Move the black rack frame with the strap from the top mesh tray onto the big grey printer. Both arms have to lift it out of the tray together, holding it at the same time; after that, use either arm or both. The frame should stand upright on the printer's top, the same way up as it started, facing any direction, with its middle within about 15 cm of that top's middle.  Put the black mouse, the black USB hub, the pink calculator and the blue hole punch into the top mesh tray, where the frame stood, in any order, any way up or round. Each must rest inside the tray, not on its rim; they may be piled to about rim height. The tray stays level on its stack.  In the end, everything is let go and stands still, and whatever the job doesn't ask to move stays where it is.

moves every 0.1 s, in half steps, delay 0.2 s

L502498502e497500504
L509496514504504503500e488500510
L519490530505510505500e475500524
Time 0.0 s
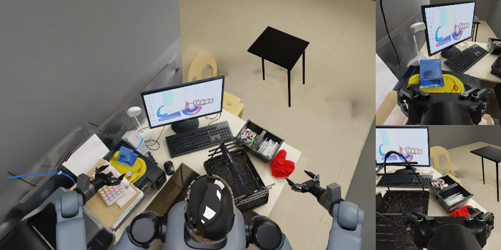C558 R628778348473559576594499535103e616748207 L408782357538561570589496455104e402748217

L530486543509516506500e462500537
L538480554513520509500e454498548
L549478563512524511500e447494561
L563472572516528511500e441490574
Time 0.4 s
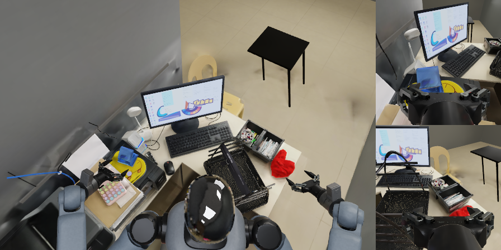C558 R628778348473559576594499535103e616748207 L413780364542559569585502447104e397747223

L575468576518532514500e441486584
L589464575520534514500e440482596
L601458575522538514500e444474607
L615458570523540517500e448466618
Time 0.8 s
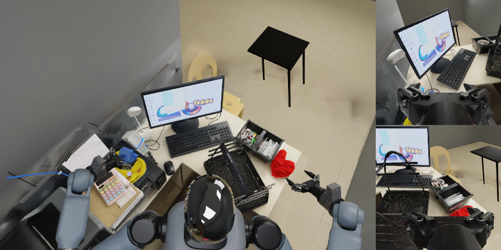C558 R628778348473559576594499535103e616748207 L428774378551555566571517431104e385745239

L626454564525542517500e457458624
L639456552524544515500e466450632
L645458541524544515500e477440636
L651462528525546517500e491432637
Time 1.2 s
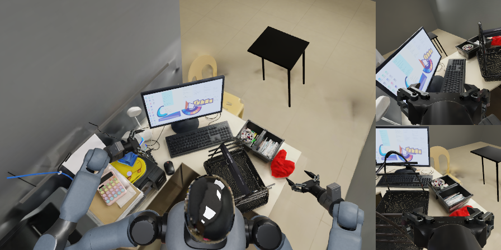C558 R628778348473559576594499535103e616748207 L453765392564551557544537418104e375737264

L655468512525548517500e506426636
L658476496523548517500e521420633
L650480483523546517500e534410625
L647488468521548516500e548408618
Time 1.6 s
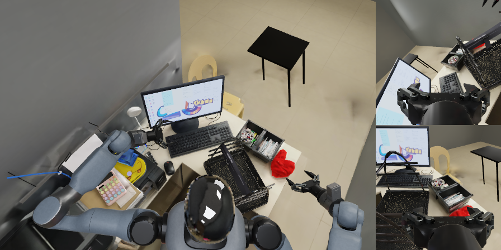C558 R628778348473559576594499535103e616748207 L486758397576550542509555417104e374722293

L639500456519548518500e562408610
L628506450519546518500e572408598
L616516441517544516500e581410583
L602524437513542517500e588414570
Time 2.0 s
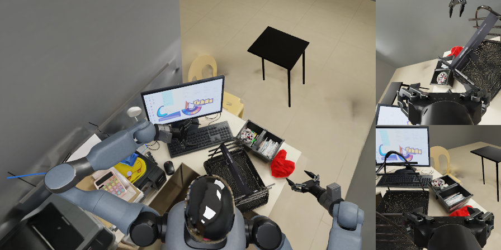C558 R628778348473559576594499535103e616748207 L517756389581555521474566430104e385703317

L587532433511538516500e592420561
L574534435511536516500e593426547
L559540436509534516500e593434537
L548536442507530514500e588440528
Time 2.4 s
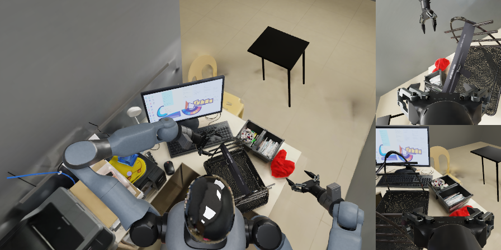C558 R628778348473559576594499535103e616748207 L538762375578563502447567449104e403686332

L535538448507526514500e582450520
L527534454506524513500e575458515
L520530461504520511500e566466509
L514522472502514509500e552474504
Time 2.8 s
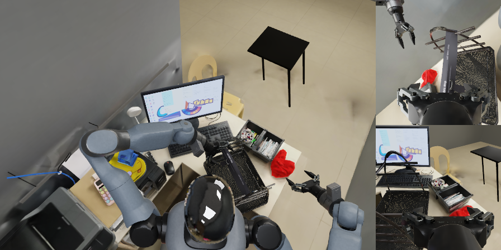C558 R628778348473559576594499535103e616748207 L548770362570571489430563466104e421674337

L508518479503510507500e536482503
L506510491501506504500e520490502
Le508496500
hold
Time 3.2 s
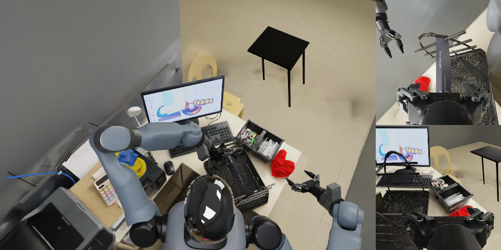C558 R628778348473559576594499535103e616748207 L550774356564575484424559474104e431670339

hold
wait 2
R500506498e496500497
R503520495502502498500e487500491
R507540487503504496500e475498481
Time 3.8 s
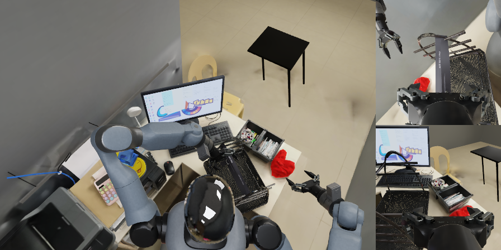C558 R628778348473559576594499535103e616748207 L551775356564575483423559474104e432669339

R505558476503504495500e465496473
R498568471505504493500e453494468
R490574466507504493500e444492464
R479574459511504494500e436490463
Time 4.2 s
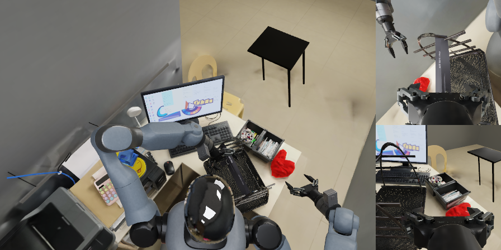C558 R630787345477557579594493532103e610748203 L551775356564575483423559474104e432669339

R468572455513506496500e428488461
R456562455515506497500e425484465
R445548459517504497500e425482469
R438534461520506500500e422480472
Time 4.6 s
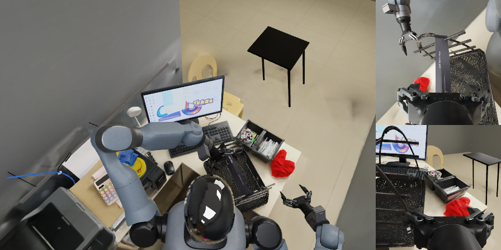C558 R626801337483550585595485528103e596746195 L551775356564575483423559474104e432669339

R434520464522508502500e423480477
R433508466522508502500e424478481
R436494473522508502500e432480484
R443486479520508504500e441482490
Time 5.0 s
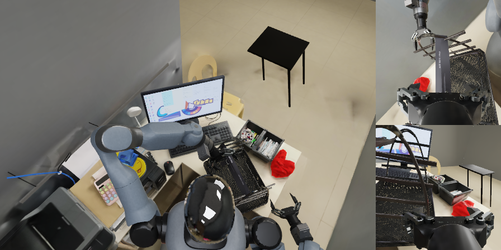C558 R614806329488536592596480521103e581742190 L551775356564575483423559474104e432669339

R454484485518506503500e453484493
R467484489514504503500e466488495
R481492492507504504500e478492498
R491496496e490496498
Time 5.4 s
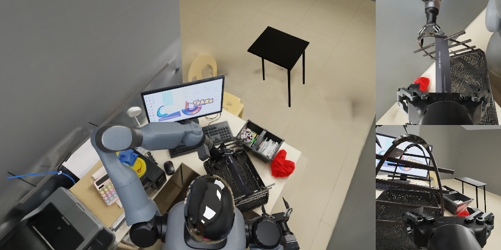C558 R603803325492522597597479513103e569738188 L551775356564575483423559474104e432669339

R496498499
hold
hold
hold
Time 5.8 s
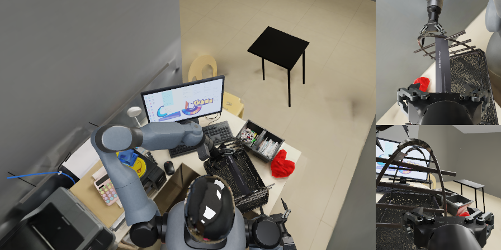C558 R602803325493520598597480511103e567738187 L551775356564575483423559474104e432669339

R500502512500500500467 L506506499500500500481
R499506524500500500467 L513514496500500500481
R498504532500498500477e560498504 L517520495500498500486
R497502524500498500494e571482504 L515516497
R492504521500496500482 L513516494500500498491
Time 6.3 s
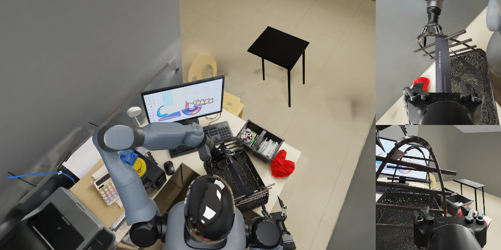C558 R602803328493520598597479511074e569740188 L552776356563576484423559474087e434669340

R495506524500498500483 L516518493500500498491
R499504524500500500488e539506508 L514516491498500500494
R497504524500500500494e545500509 L514516493e502522519
R493506525 L517516495e502526523
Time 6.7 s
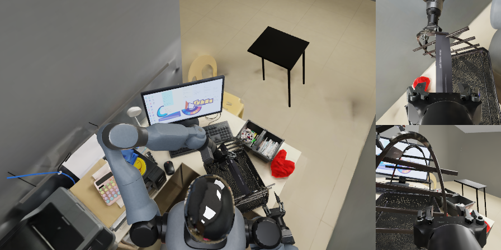C558 R602804333493520598597479512056e579740189 L555780355564575484424559474077e436671343

R495506526 L515516495
R497504526 L515516495
R499502516502500500460e523506507 L511510498500500500460
R499500506502500500460e518496503 L504504499500500500460
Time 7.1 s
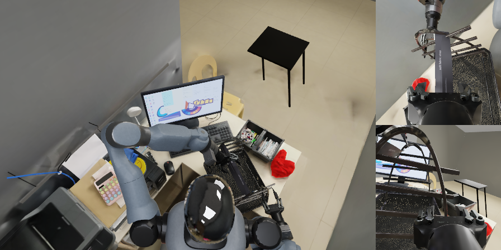C558 R601805337492521598597479512051e585741190 L558783354564575484424559474077e438674346

R498504498498500500461 L502500500500500500460e495508505
R500504498498500500480 L502500498500500500460
R502502498500500500492 L502500500500500498465
R502502498500500500492 L500500500500500498479
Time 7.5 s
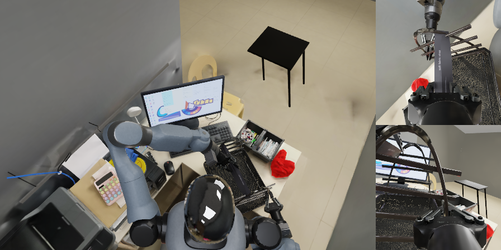C558 R601805339492520598597479512009e587742191 L559784354563576484423559474035e439675347

R502502500500500500492 L500500500500500500479
L500500500500500500479
R502490500 L500488500
R502478500 L500476500
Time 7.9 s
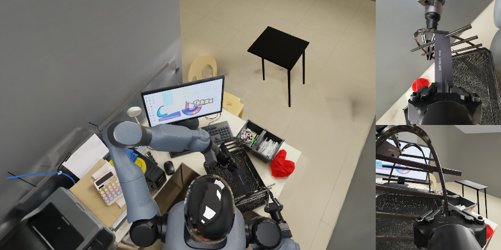C558 R601805339492520598597479512010e587742191 L559784354564575484424559474022e438675347

R502468500 L502466502
R504466501 L502464502
R504468501e511466498 L502466502e483498493
R504468501e513464498 L502468502e481500494
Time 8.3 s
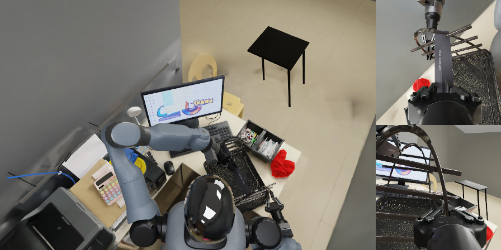C558 R600801339492520598597480513010e588739191 L559780354564575484424559473022e437674345

R504468501 L502468502
R502466500 L502466502
R502466500 L502466502
R502468500 L502468502
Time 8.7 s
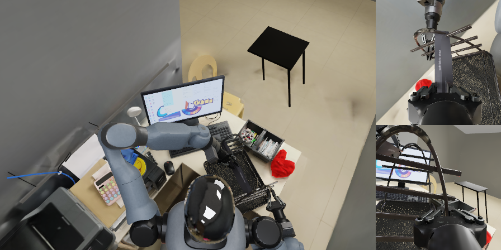C558 R600796339492520598597479513010e589733190 L559774354564575483424559473022e434673344

R502468502 L502466502
R502468502e506466501 L500466502
R502466502e506464501 L500466502
R502466500 L502466502
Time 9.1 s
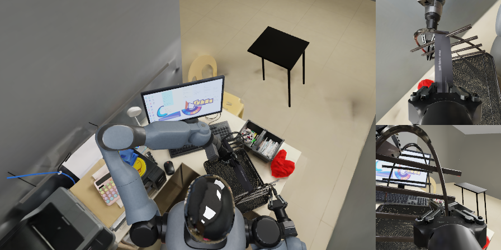C558 R600790339492520598597480513010e588728190 L559768354564575484424559473022e433671341

R504468501 L502466502
R502480500 L500480502
R502492502 L500490502
L500496502
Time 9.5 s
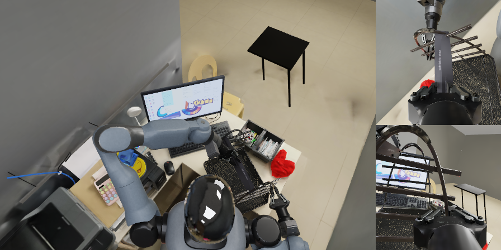C558 R601785339492520598597479513010e589722190 L559763354564575484424559473022e432669339

L500496502
L500496502
L500496502
L500496502
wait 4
R502500498500500500514
R503500496500500500514
R501500496500500500533
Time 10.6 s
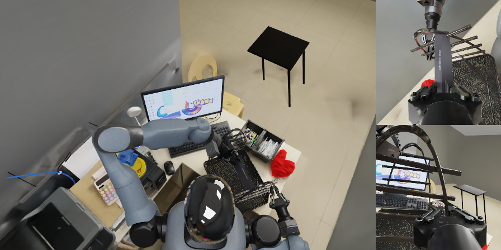C558 R600783339492520598597479512010e588722190 L559762354564575484424559474022e432669339

R497500495500500500525
R494496489500498500515
R493494482
R493498486
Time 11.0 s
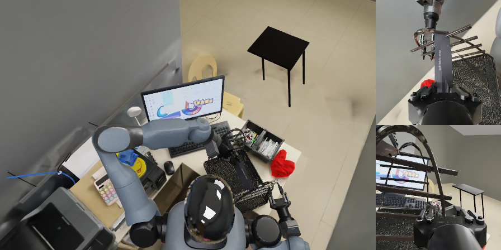C558 R602783338493520598597479511042e587721190 L558762354563576484423559474022e432669339

R494498487e476496495
R493496484e473494495
R495496485
R493498486
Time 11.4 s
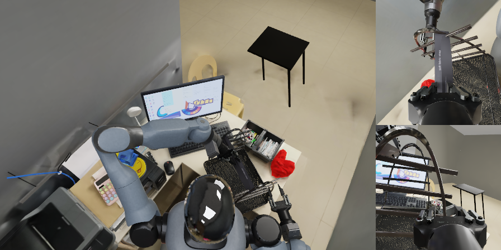C558 R602783335493520598597479511044e584719189 L559762354564575484424559474022e432669339

R494498487
R494498487
R494498489
R492498490e478500496
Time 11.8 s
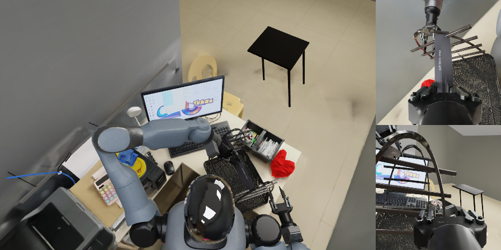C558 R602782332493520598597479511044e581717189 L559762354564575484424559474022e432669339

R492498490e476502495
R496496491
R494496491
R494498491
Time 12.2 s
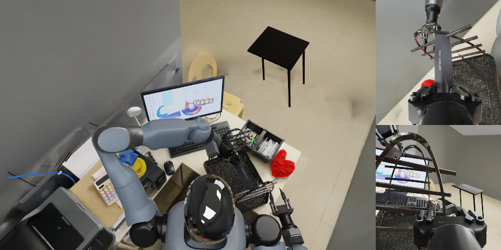C558 R602782330493520598597479511044e578716188 L559762354564575484424559474022e432669339

R494498491
R492498490e480498498
R492498490e478500498
R496496491
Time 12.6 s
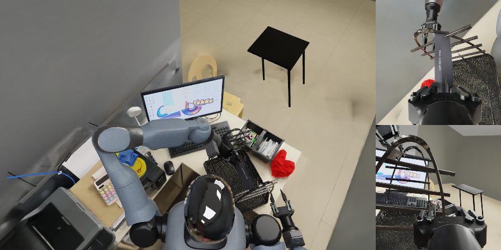C558 R603781328493520598597479511044e576715188 L559762354564575484424559474022e432669339

R494498491
R493500495
R492500498
R490500498
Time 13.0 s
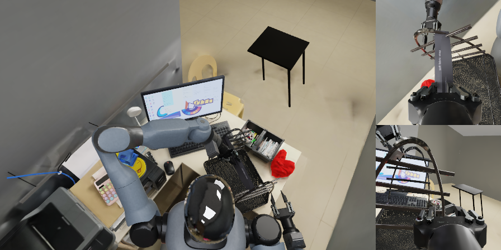C558 R603781327493520598597479511044e573714188 L559762354564575484424559474022e432669339

R490500498
R492500500
R494500501
R494500501
R496500501
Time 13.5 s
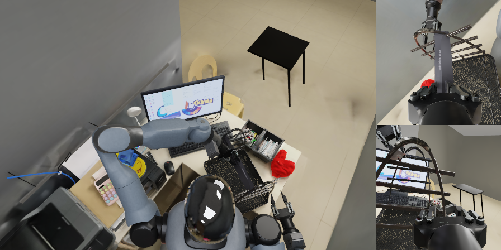C558 R602781326493520598597479512044e573714188 L559762354564575484424559474022e432669339

hold
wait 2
L495500507501498504490e503492495
L478494526504492513490e511472476
L457482553510482522490e518446449
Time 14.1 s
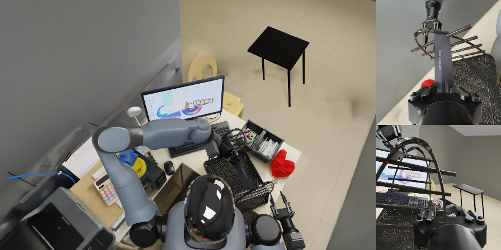C558 R602781327492520598597479512044e573714188 L558762354563576484423559474022e432668337

L436462577515472529490e526426420
L416440585516464534490e531416394
L401410587518456532490e535416372
L395382575519452528490e537424354
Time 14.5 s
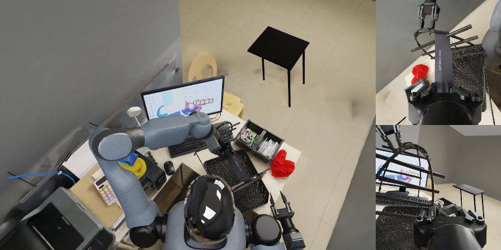C558 R602781327492520598597479512044e573714188 L548758364550586497419546464021e437657326

L397362555516450523490e541438345
L406352530515452517490e540456347
L418354510515456509490e535474354
L438370494514462503490e529488373
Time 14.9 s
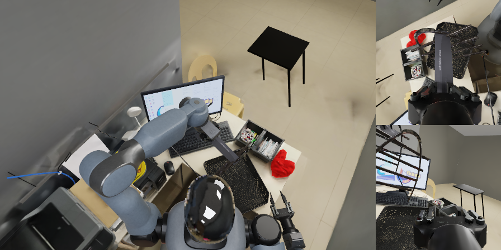C558 R602781327492520598597479512044e573714188 L527735376529594518428534440021e445643298

L454400487510472500490e521496402
L472436488506484499490e514500440
L484472499504492501490e505502474
L494492501
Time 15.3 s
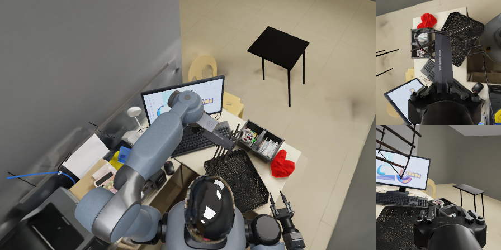C558 R602781327492520598597479512044e573714188 L516712374522593531443538427021e450640275

L496496501
L496496501
L496496501
L496496501
L498496502
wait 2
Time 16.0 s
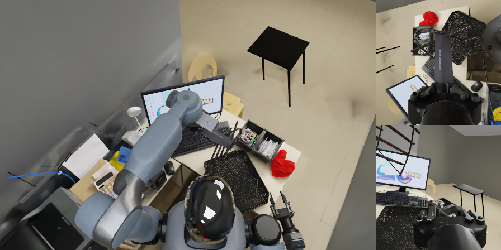C558 R602781327492520598597479512044e573714188 L515710374521592532445538426021e451640272

L491496502502498500490e497500493
L473482505506494501490e498502479
L447462508513486505490e498506457
L421442509519478508490e498510436
L399422505523472507490e500516418
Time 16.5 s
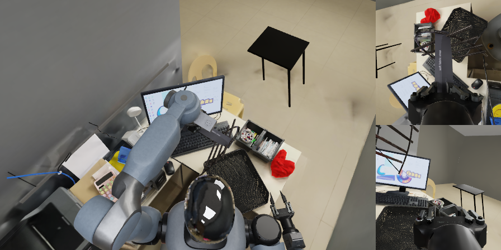C558 R602781327492520598597479512044e573714188 L510707375519591536447540425021e451641269

L377406494529464508490e501526402
L356390478533458507490e500536388
L342380455534456503490e499550380
L328376431537452497490e500564374
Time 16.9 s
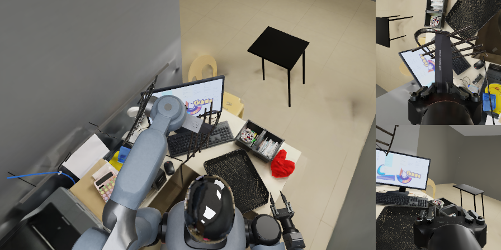C558 R602781327492520598597479512044e573714188 L487690374503584555462552423021e451645251

L321382406540448492490e501580372
L316394378541446488490e500594374
L321414355540448481490e503606382
L326438337541450478490e503620391
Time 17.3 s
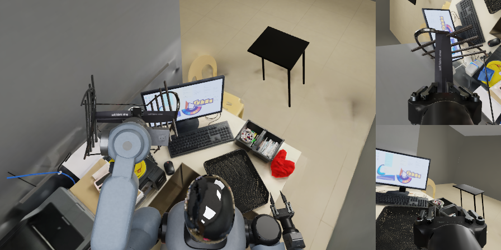C558 R602781327492520598597479512044e573714188 L450665358481566573491573432021e451659226

L332468326540452473490e503628403
L347498325539456467490e504634417
L364526332538462465490e505634434
L380548344534468464490e506632448
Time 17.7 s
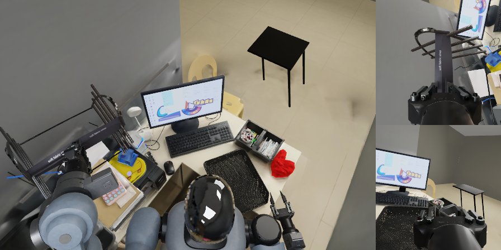C558 R602781327492520598597479512044e573714188 L414654323463549579527587459021e451684205

L397566361532474463490e505626462
L415574385529478465490e505620474
L433578407527482469490e505608485
L449576429522488474490e507592493
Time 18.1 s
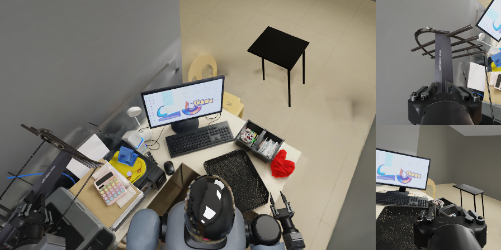C558 R602781327492520598597479512044e573714188 L389665291456540580557582490021e452711194

L463566450517492477490e507572497
L476550469511494484490e504552501
L489528484506496491490e502530500
L500508498e502510500
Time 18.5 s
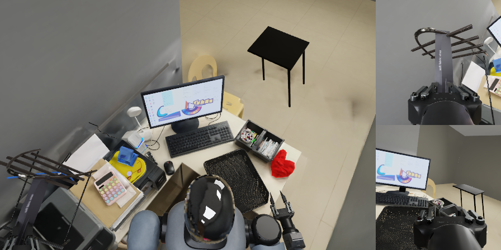C558 R602781327492520598597479512044e573714188 L378680277456537582572569507021e453728192

L503500505
L503498505
L503498505
L503498505
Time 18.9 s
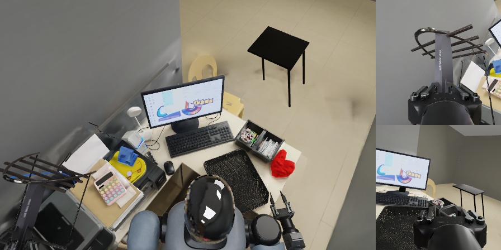C558 R602781327492520598597479512044e573714188 L377682275456537582574567510021e453732193

L504498503
hold
L495502503498502502490e498496500
L482514511489506504490e496478499
L464532519481510504490e496452499
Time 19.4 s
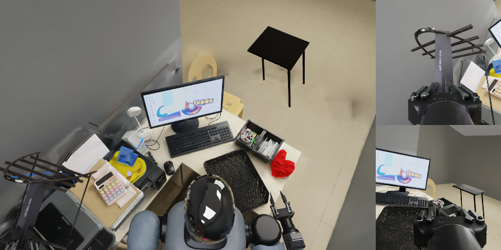C558 R602781327492520598597479512044e573714188 L378682276456537582574567509021e453731192

L449548522473514503490e496430501
L441562519465516503490e495414505
L438574512463518503490e494406511
L440580503463518503490e495404517
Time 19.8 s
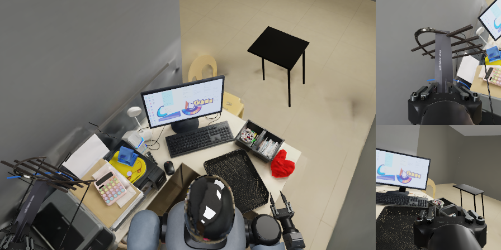C558 R602781327492520598597479512044e573714188 L370690280462549579571570491021e452721193

L447582490463518501490e496406522
L455576481465516501490e497412526
L464564475471512500490e497428526
L474548475480510500490e498446522
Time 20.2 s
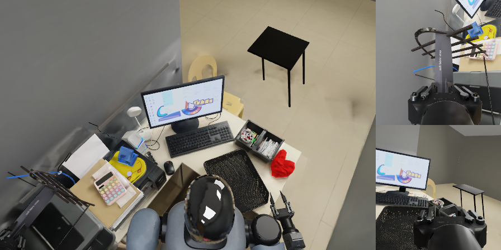C558 R602781327492520598597479512044e573714188 L359707280471568567565566462021e451702196

L485530481488506498490e499466514
L493510493e499486506
hold
hold
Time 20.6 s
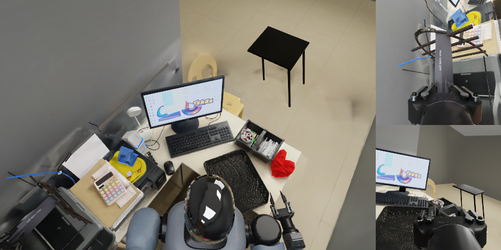C558 R602781327492520598597479512044e573714188 L354715276475576560562560450021e451692200

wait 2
L502512502
L505524507498498498490
L507526507
L504522503
